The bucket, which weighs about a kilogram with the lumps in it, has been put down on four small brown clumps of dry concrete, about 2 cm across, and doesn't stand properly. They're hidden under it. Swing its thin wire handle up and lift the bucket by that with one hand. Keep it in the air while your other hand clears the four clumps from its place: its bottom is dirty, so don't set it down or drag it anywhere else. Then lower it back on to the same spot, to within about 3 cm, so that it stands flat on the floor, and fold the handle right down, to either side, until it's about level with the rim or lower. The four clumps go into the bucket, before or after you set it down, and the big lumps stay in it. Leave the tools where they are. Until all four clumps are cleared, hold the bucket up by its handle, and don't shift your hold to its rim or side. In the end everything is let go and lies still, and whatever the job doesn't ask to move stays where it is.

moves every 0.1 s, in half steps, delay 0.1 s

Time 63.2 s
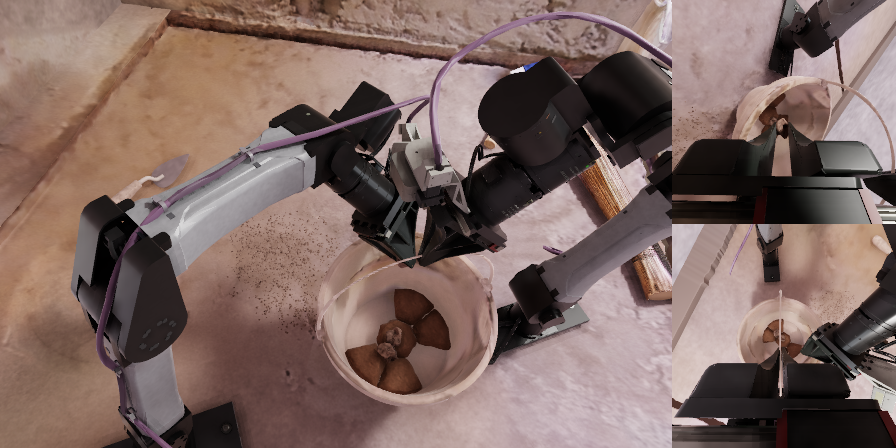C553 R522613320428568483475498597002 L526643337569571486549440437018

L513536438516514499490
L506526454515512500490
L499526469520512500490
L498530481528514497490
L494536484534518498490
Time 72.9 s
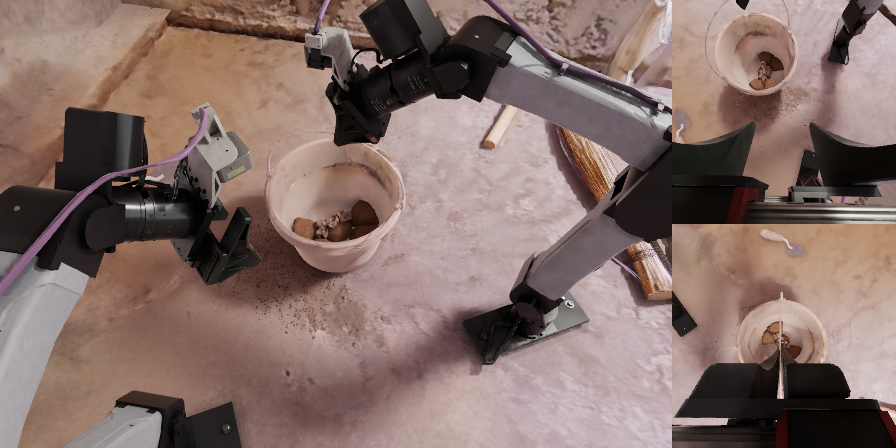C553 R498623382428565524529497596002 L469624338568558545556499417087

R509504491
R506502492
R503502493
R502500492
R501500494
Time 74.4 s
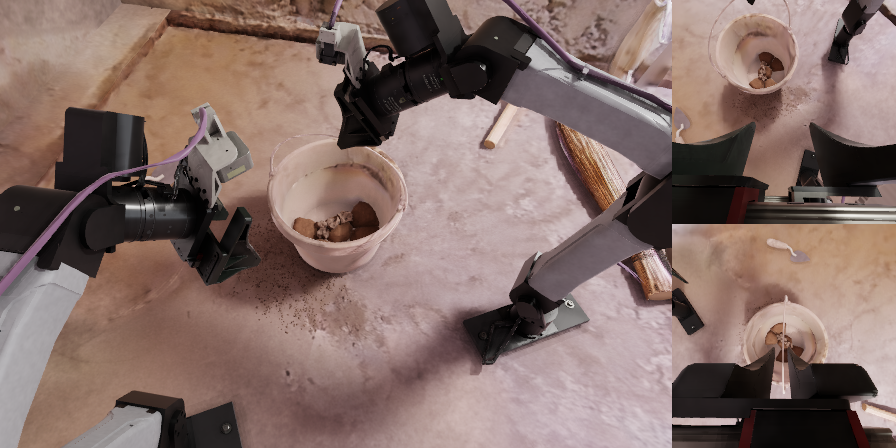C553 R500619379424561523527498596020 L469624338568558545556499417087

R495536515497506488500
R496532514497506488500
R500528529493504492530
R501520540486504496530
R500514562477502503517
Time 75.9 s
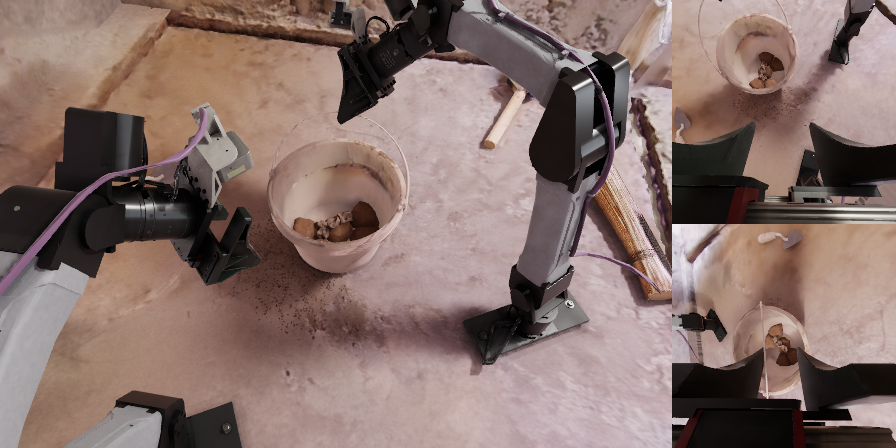C553 R501632409422562498532543584050 L469624338568558545556499417087

R501538516460492521500
R500540515460492521500
R502546514461492522500
R506552516464494521500
R511554514476494518500
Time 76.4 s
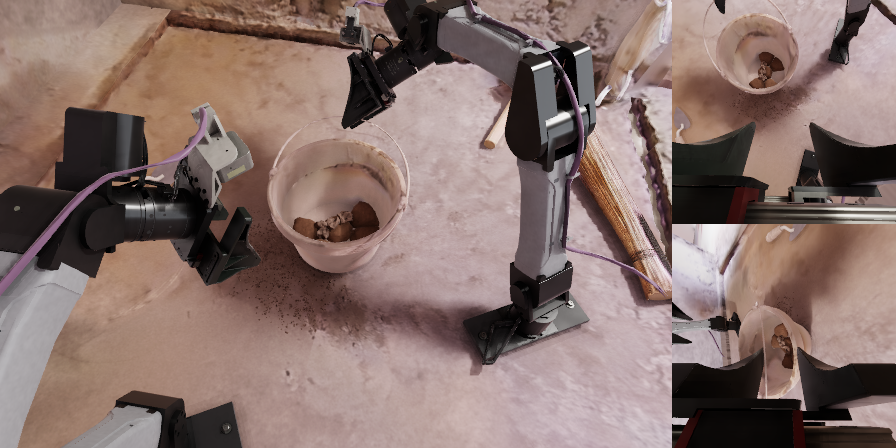C553 R503643415417553482528567569050 L469624338568558545556499417087

R517556512487494514500
R517556515493494510500
R518564517495494506500
R517568525495494506500
R516562532497494505500
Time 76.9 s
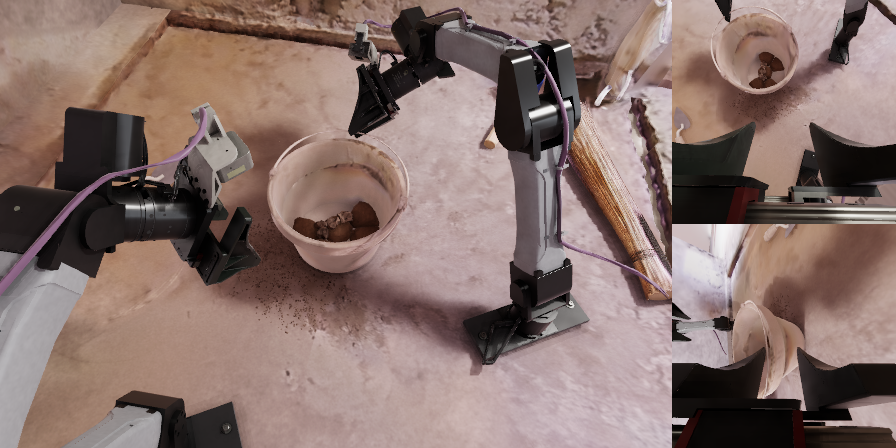C553 R506653420415548478524573564050 L469624338568558545556499417087

R531528538499496506500
R545510541504496502500
R555504547510498502500
R538500537514496504500
R540486534513494506537
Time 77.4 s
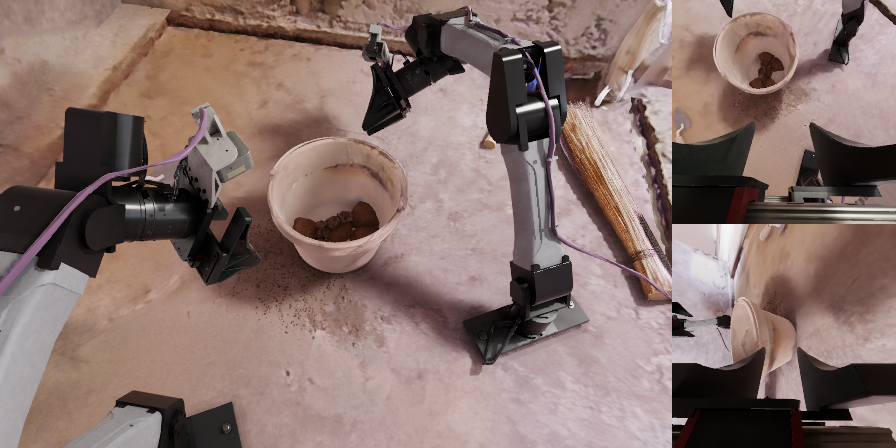C553 R514655427414546477524576560051 L469624338568558545556499417087

R553470533507494503537
R538482528511494505521
R522502528515496507500
R507512510509496504500
R497514501503496503500
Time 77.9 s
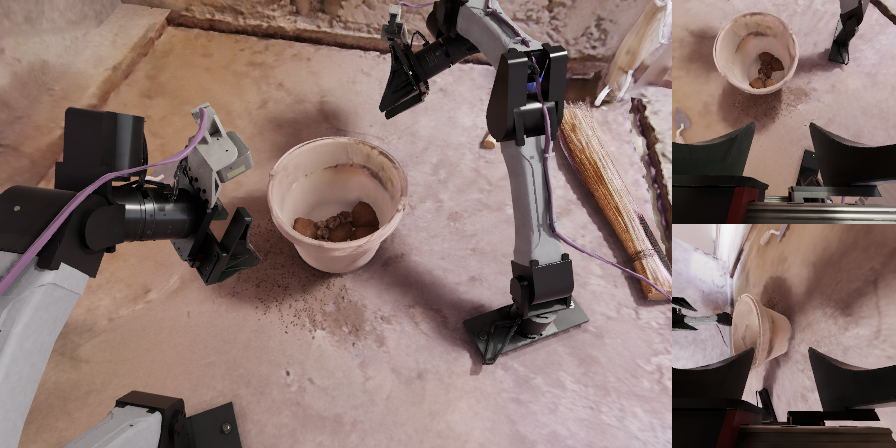C553 R522650432414546478523574563087 L469624338568558545556499417087

R496512498
R497512497
R497512497
R496510498
R497506497
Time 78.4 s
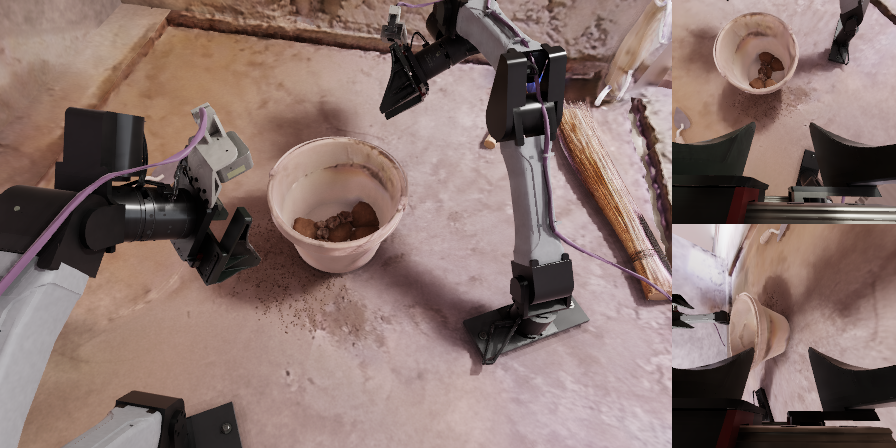C553 R522651432414546478522573565087 L469624338568558545556499417087

R497504497
R497502497
R497500497
hold
hold
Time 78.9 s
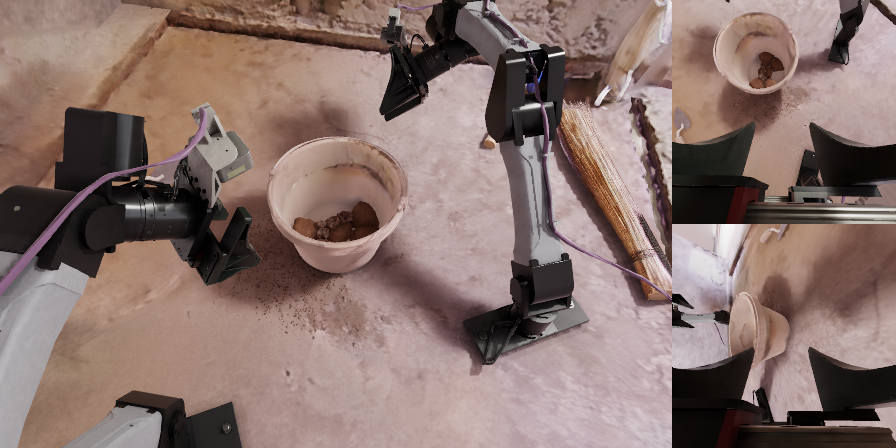C553 R522651432414545477521573564087 L469624338568558545556499417087

hold
hold
hold
hold
hold
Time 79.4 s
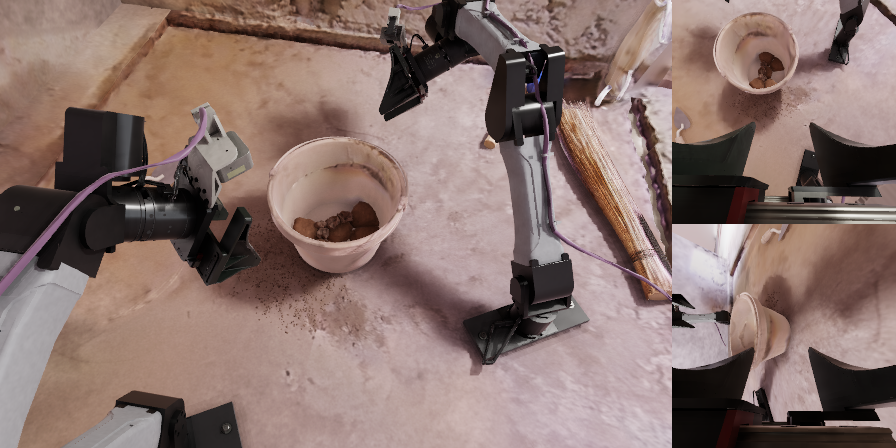C553 R521651432414545477521574564087 L469624338568558545556499417087

hold
hold
hold
hold
hold
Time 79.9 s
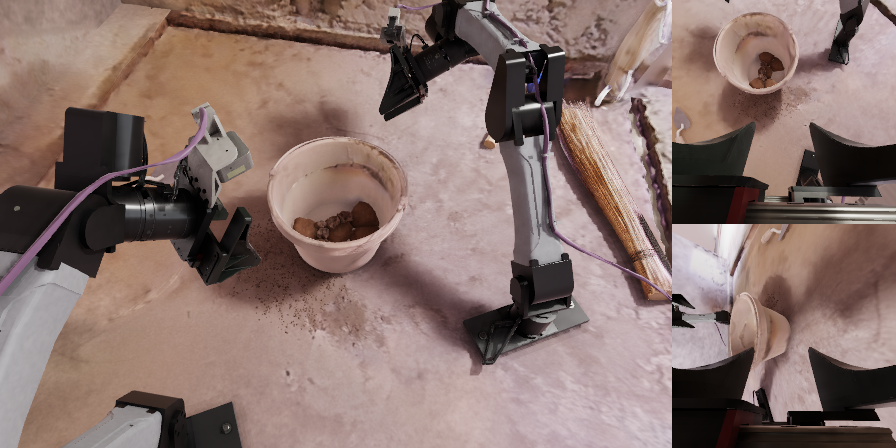C553 R521651432414545477521574564087 L469624338568558545556499417087

hold
hold
hold
hold
hold
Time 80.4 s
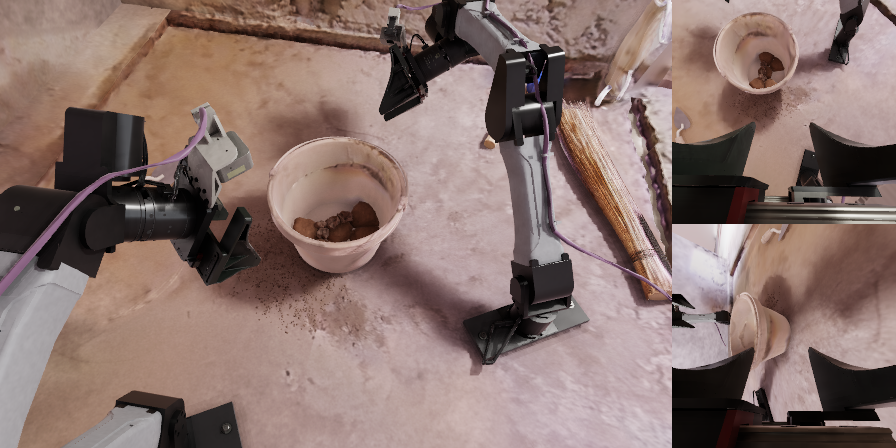C553 R521651432414545477521574564087 L469624338568558545556499417087

done
